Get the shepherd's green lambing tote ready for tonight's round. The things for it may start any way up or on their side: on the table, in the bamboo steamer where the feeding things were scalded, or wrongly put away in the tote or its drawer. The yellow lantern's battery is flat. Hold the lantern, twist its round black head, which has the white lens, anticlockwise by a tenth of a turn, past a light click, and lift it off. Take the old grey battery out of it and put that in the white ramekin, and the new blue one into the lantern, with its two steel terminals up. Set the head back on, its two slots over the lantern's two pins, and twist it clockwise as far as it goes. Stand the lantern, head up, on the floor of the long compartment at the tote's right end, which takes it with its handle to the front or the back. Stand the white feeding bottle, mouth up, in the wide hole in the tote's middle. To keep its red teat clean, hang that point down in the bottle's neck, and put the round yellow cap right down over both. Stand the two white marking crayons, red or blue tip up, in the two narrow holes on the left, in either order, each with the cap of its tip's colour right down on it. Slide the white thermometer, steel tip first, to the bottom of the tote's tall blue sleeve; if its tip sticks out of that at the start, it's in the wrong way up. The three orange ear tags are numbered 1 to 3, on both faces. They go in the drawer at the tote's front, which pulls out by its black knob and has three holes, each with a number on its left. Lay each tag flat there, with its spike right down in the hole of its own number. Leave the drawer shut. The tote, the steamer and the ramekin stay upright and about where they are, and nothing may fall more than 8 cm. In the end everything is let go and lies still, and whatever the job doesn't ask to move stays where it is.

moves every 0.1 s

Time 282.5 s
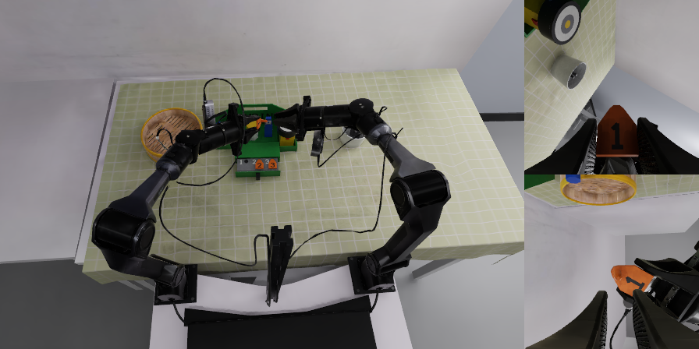C561 R509677393408533521479503402017 L494680393573535559499414552027

R555511490529498478500 L501514505504499508490
R551522491539495470500 L500531511510497519490
R549526494542494467500 L500546515514496529490
R549527495542492465500 L497558515518497539490
R549527495541492463500 L494561513520498544490
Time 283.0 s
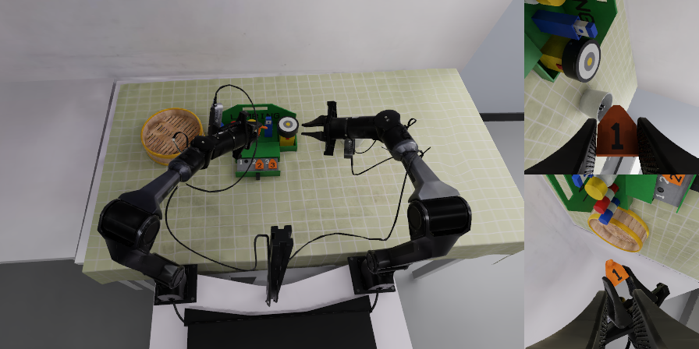C561 R528683387421550535498555416017 L495694396559546566526412539027

R550526494539490461500 L490557509521500547490
R550525493538489460500 L488552506521501549490
R551523492536487459500 L485544502520503550490
R550522492534486457500 L483539499519504550490
R550521490531484456500 L480533495517504549490
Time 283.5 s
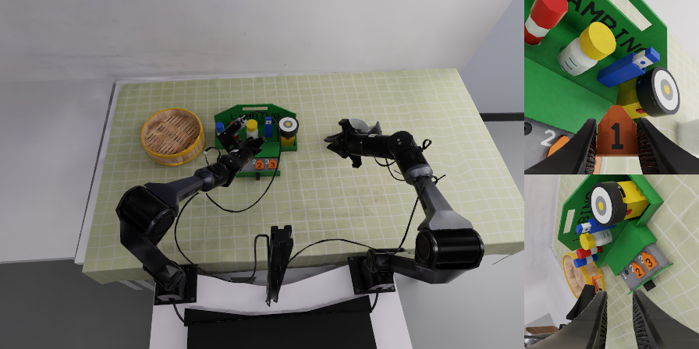C561 R546693382442563552545578456017 L491713397528557577579440516027

R550520489530483455500 L480529494516505550490
R549519488528482454500 L481522492516506549490
R548518488526482453500 L482517492515506547490
R547516487523481452500 L485520493512504534490
R546515487521481451500 L490524496509502524490
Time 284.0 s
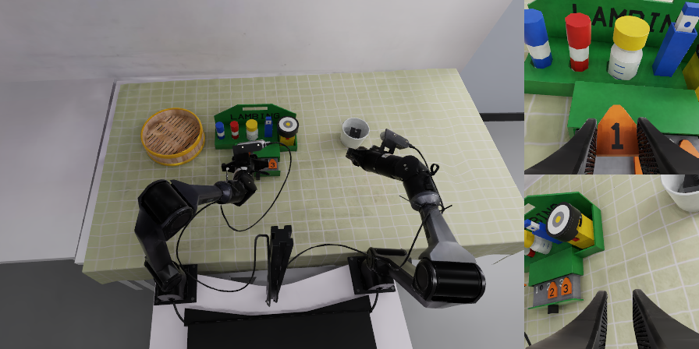C561 R564700375466568564589546499017 L486724393502554584600494502027

R540512488518483456500 L495525498506501512490
R535509490515485460500 L498523500504500506490
R526506493510489470500 L499516501503500502490
R520503496507493478500 L499511501503500501490
R513501500504496487500 L499504500503500500490
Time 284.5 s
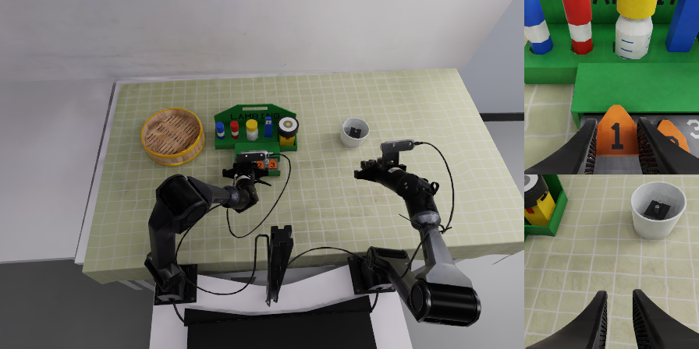C561 R574704371481568571598506520017 L485733393499552585600501501027

R509500502503499492500 L498501500503499500490
R507499503502500495500 L498498501503499501490
R506499503502500497500 L498498501503499501490
R505499503502500497500 L499498500
R504499503502500497500 L499498500
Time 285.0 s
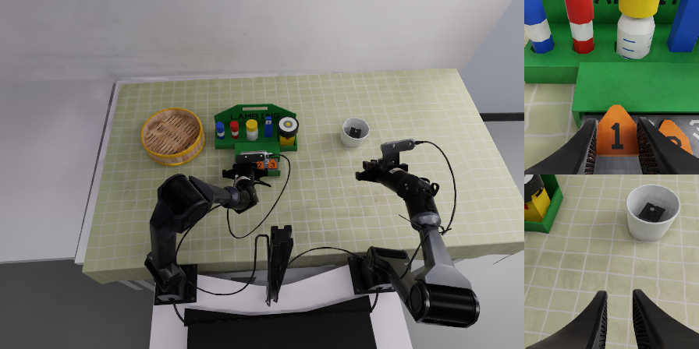C561 R576704371483568572598501522017 L485733393498551586600501501027

R503500502
R502500502
hold
hold
hold
